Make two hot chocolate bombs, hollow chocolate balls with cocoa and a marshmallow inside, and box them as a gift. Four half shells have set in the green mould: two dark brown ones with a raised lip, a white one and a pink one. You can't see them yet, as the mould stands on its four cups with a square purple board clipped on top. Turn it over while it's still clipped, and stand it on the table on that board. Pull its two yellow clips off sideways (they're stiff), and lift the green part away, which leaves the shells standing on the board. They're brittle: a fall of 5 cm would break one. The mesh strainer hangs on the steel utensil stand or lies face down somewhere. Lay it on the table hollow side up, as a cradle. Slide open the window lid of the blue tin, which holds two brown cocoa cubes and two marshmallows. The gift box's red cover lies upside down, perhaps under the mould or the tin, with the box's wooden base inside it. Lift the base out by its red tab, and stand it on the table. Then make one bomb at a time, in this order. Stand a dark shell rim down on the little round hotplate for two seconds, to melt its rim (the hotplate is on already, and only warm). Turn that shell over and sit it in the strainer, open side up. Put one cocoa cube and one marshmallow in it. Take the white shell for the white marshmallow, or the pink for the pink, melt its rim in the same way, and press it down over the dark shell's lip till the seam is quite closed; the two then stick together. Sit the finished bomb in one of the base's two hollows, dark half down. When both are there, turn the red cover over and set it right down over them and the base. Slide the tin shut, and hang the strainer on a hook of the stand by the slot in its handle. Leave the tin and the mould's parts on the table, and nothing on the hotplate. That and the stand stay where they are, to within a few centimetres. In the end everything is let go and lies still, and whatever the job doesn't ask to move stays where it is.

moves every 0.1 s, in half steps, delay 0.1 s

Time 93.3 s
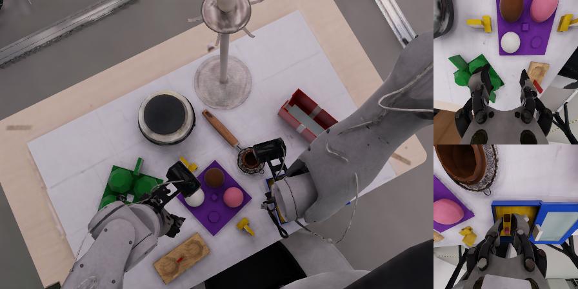C580 R539755266494599511596502529015e574632296 L471739257521595523567503426059e429657174

R501500498500500500495
R501500498500500500495
R500502500500500500495
R501502498500500500506
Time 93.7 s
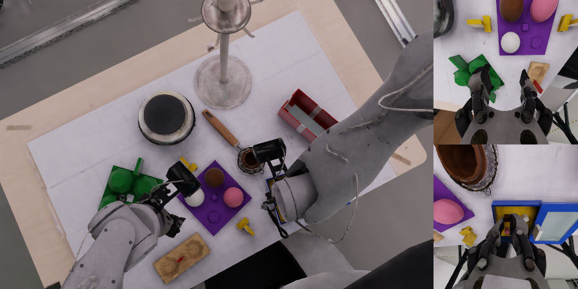C580 R539755266494599511596502529011e574631296 L471739257521595523567503426059e429657174

R501492498
R502482496
R501466498
R499454497
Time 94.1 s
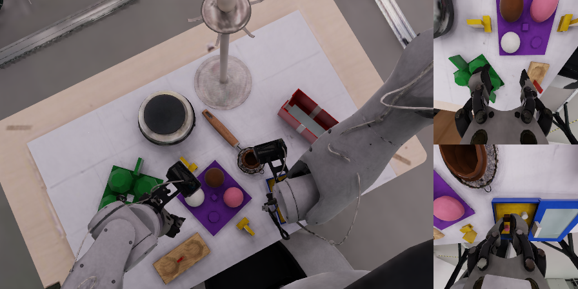C580 R539752265495599511596502529011e575630297 L471739257521595523567503426059e429657174

R497468501
R497488501
hold
hold
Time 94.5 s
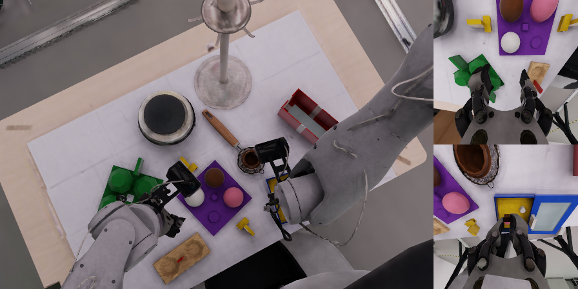C580 R539747265494599511596502529011e576627298 L471739257521595523567503426059e429657174

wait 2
R485494517503514499500
R471488532504530500500
R462484541508534502500
R465484539506534501500
R465484536506534501500
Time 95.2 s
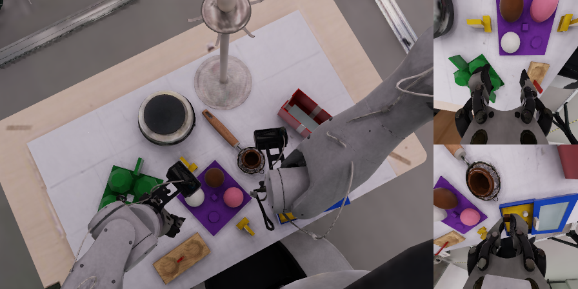C580 R535745270497599515599501512011e577628298 L471739257521595523567503426059e429657174

R463482540509536500500
R462484537506534501500
R460484536506534501500
R461494539508534502500
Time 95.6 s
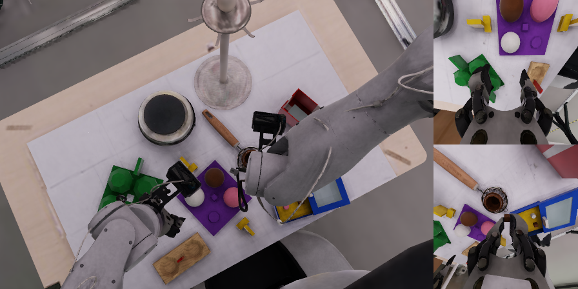C580 R527741278503598520599500483011e575629297 L471739257521595523567503426059e429657174

R458504535508534502500
R476526522504524500500
R488542507504514502500
R499540497500506500500
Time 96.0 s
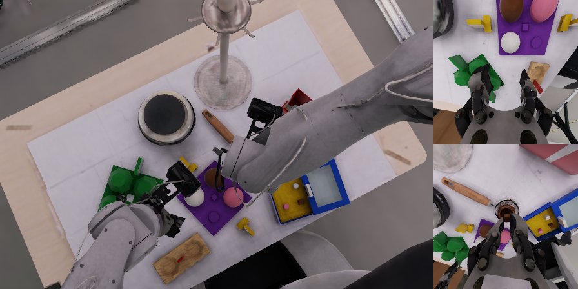C580 R520743284507597524593503464011e571632296 L471739257521595523567503426059e429657174

R498528495
R499514497501500498514
R501508498501500498509
R501504498500500500505
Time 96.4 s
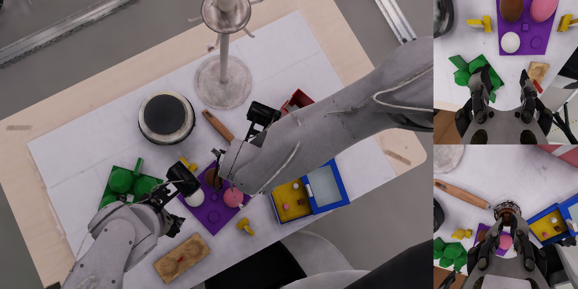C580 R520748284508597524592502462018e569635294 L471739257521595523567503426059e429657174

hold
hold
hold
R501472498
R501442498
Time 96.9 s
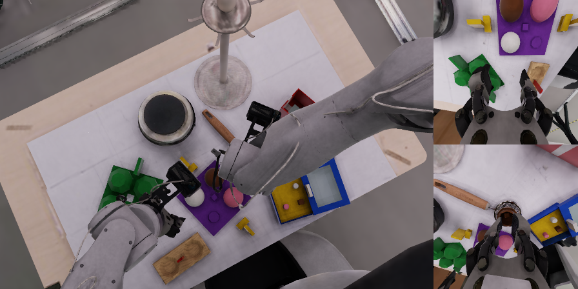C580 R520747284508597524592502462020e569635294 L471739257521595523567503426059e429657174

R496454505e522484511
R495482506e514500503
hold
hold
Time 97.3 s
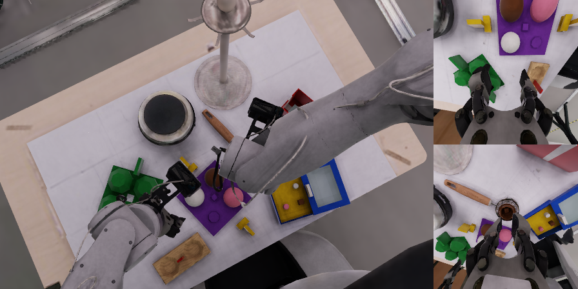C580 R520741284508597524592502462020e572633296 L471739257521595523567503426059e429657174

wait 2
R513486491501516498500
R525472481504532495500
R528466474504536495500
R527466473503534495500
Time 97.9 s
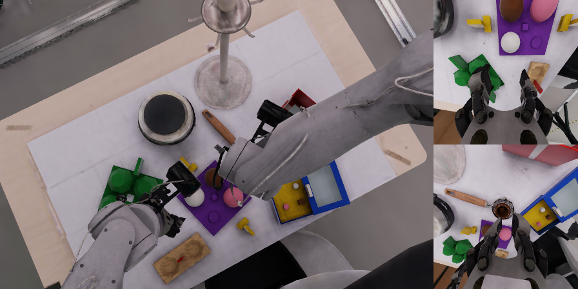C580 R523737282514596525585501448020e574633296 L471739257521595523567503426059e429657174

R528470474503536495500
R531474473504536495500
R535492468503536495500e491484505
R536506467503536495500e483486503
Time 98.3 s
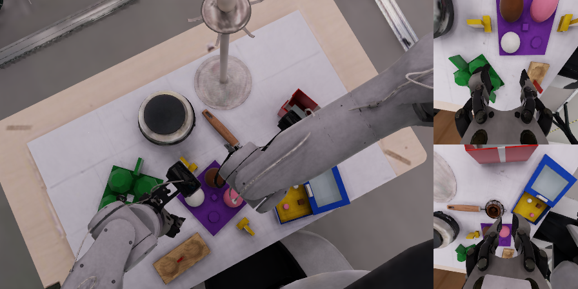C580 R529732276524594522568500427020e575633296 L471739257521595523567503426059e429657174

R531520477505534494500
R531530477505534494500
R528536478503532495500e484512492
R521532479502528496500e478504496
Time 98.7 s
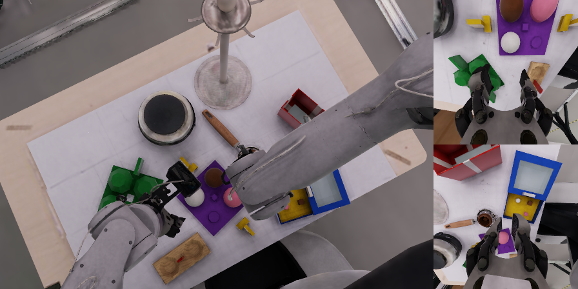C580 R534735272532593519549501413020e574634295 L471739257521595523567503426059e429657174

R513524491504520495500
R507514495502510496500
R508512493501510498500
R510512494501512498500
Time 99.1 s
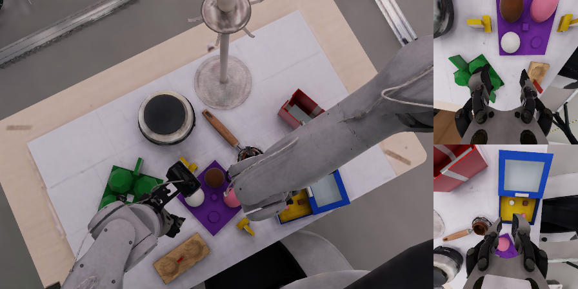C580 R537740268537592515535501406020e571635294 L471739257521595523567503426059e429657174

R509512491501512498500e489500499
R508512493501512498500e489498499
R506510496503510499500
R506512496503512499500
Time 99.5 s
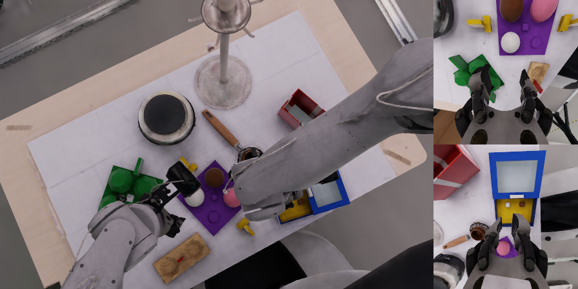C580 R539743267539591512527501404020e570636294 L471739257521595523567503426059e429657174

R507510495501508498500
R504506497
hold
hold
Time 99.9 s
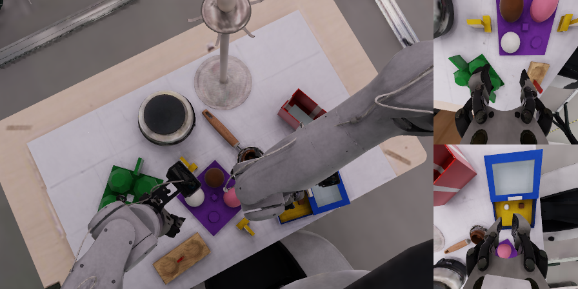C580 R540744266540591511523502403020e571637293 L471739257521595523567503426059e429657174

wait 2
R501510503499514506500
R506518505499528511500
R513520511499534511500
R512522508498534513500
R513532504498522508500e549530486
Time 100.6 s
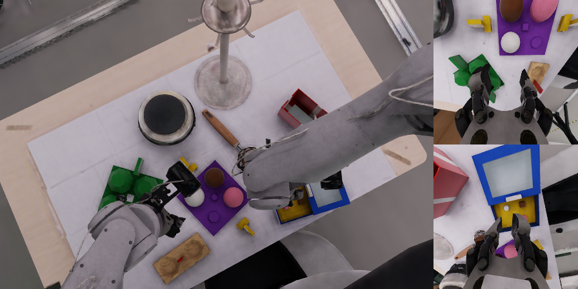C580 R540747267535594504504503400020e577639293 L471739257521595523567503426059e429657174

R519540503499512502500e536538480
R518536495498506499500
R512526497
R504512500500500500495
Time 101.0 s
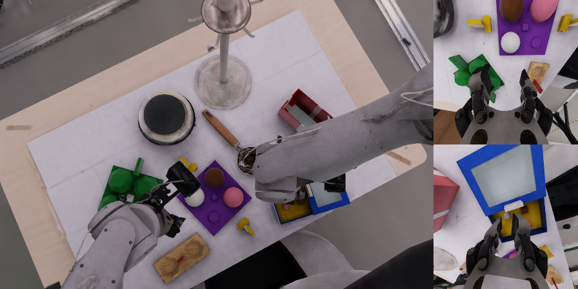C580 R543754268533595500496502400020e583644291 L471739257521595523567503426059e429657174

R500504500500500500495
R500502500500500500492
R500500500500500500493
R498500499499500502494
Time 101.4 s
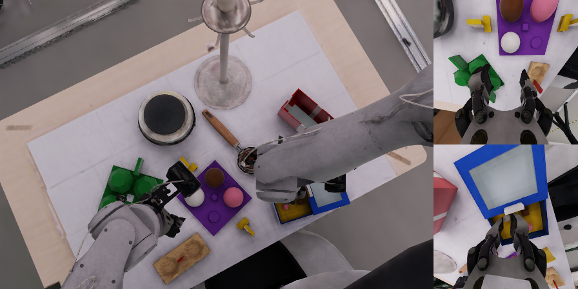C580 R543755268533594500496502400013e583645290 L471739257521595523567503426059e429657174

R498500499499500502495
R500500500500500500495
R500500500500500500495
R497490501500500500506
